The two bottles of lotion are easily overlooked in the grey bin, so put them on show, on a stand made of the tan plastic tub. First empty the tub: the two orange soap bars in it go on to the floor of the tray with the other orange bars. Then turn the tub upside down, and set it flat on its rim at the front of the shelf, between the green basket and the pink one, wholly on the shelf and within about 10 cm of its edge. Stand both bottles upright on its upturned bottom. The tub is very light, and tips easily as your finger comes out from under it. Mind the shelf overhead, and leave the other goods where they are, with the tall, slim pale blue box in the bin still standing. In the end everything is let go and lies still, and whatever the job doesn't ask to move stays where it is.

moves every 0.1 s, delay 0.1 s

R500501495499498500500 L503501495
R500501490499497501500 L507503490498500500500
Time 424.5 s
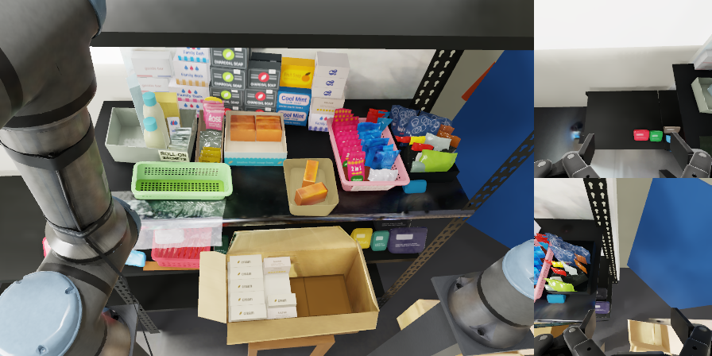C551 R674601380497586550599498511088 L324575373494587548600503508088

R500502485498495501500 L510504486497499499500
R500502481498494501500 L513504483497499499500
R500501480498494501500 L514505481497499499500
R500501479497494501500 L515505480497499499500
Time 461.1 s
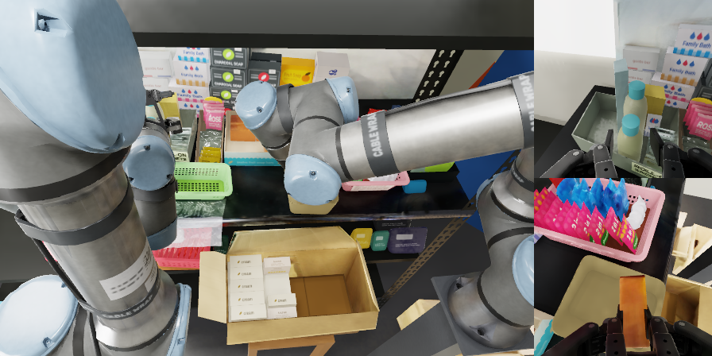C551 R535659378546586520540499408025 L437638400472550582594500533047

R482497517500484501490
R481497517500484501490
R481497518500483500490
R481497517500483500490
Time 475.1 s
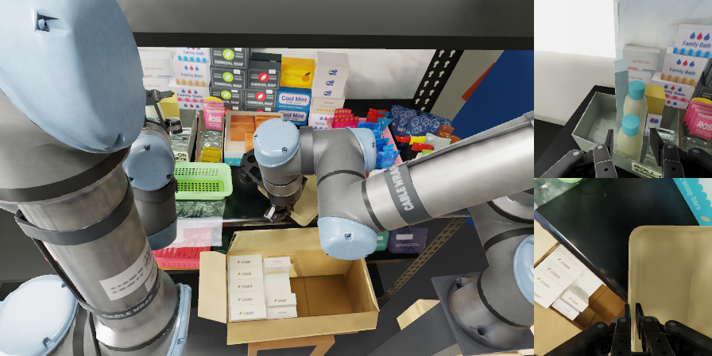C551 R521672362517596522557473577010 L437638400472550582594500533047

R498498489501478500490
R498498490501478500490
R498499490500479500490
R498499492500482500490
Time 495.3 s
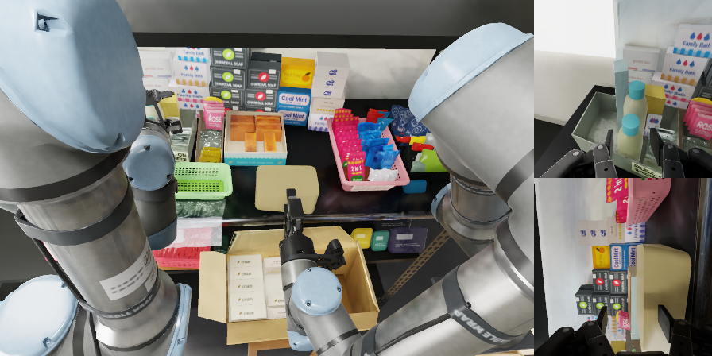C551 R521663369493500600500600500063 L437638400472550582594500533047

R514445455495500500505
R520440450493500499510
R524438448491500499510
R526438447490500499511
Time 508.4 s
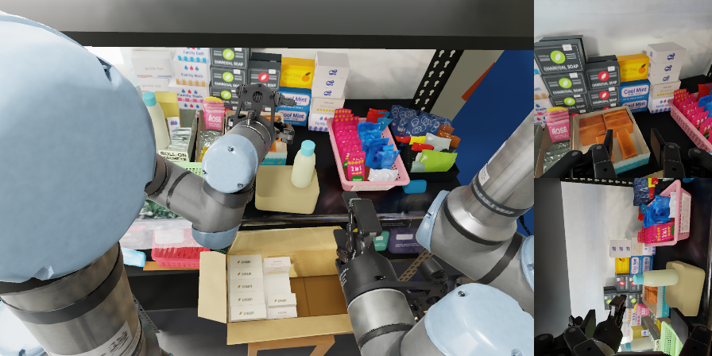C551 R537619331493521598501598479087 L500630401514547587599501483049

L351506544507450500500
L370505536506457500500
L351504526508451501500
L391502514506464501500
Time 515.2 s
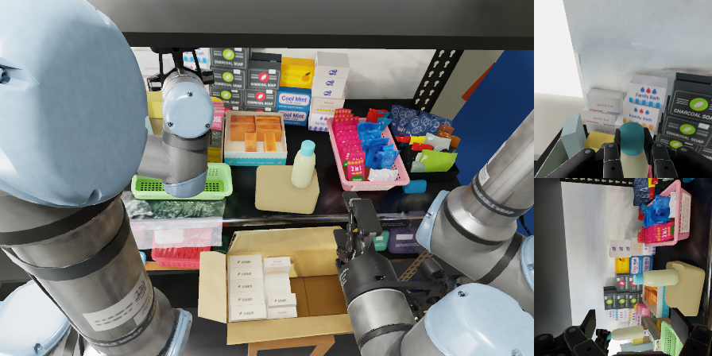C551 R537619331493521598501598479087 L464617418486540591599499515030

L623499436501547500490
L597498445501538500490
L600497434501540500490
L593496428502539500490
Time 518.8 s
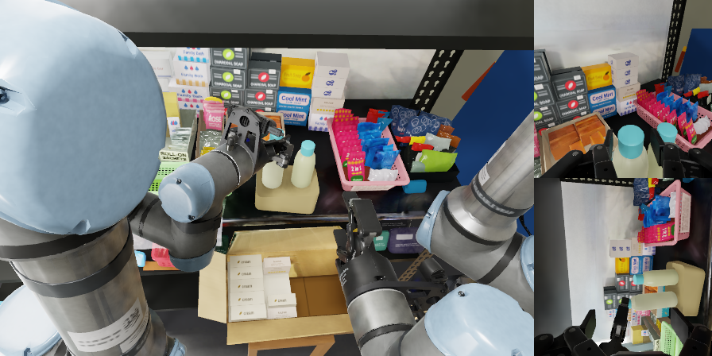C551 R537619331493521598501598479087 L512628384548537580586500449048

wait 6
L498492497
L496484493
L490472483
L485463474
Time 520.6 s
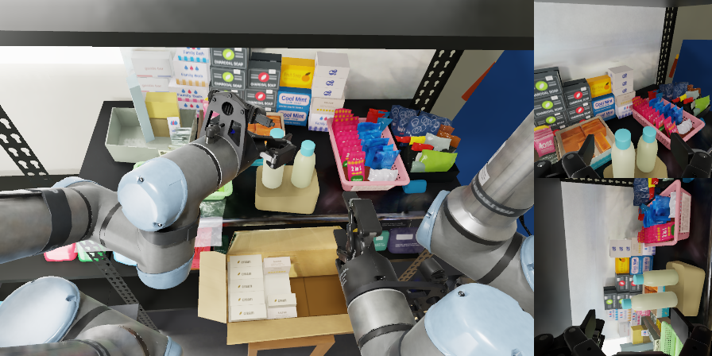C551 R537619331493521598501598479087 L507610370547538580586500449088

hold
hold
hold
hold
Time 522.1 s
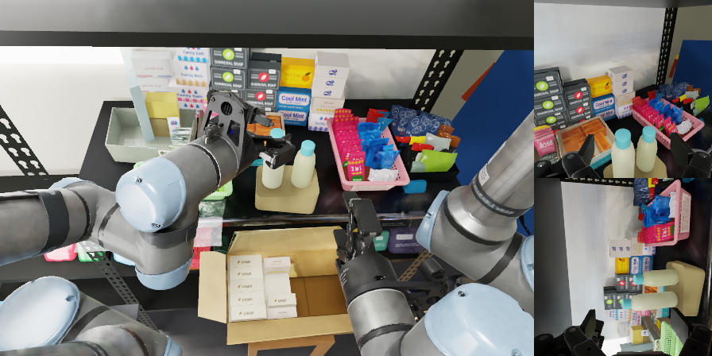C551 R537619331493521598501598479087 L507609370547537580586500449088

done
